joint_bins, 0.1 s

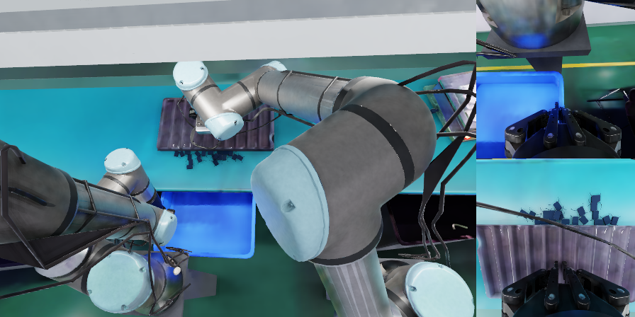R joints 126 -56 96 -137 -96 36, 482 175 27, 17 -1 -99, 0 100 -1, 12. L joints 71 -80 162 -155 -100 -17, 161 339 -72, -35 -6 -94, 0 100 -7, 5. Camera 2 3 867, 38 10 -92, 4 -99 -9

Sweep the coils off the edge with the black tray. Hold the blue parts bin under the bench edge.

129 127 131 126 128 129 0 128 128 128 128 128 128 1
